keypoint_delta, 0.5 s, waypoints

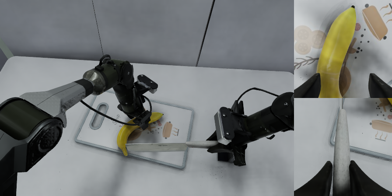R 174 584 255, -56 83 2, 1 -1 100, 18. L -27 642 365, 21 97 -9, 63 -20 -75, 58. Camera 710, 0 82 58, 100 0 0

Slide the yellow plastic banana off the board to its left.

R500500500500500519500500482 L511495520490498483537494520
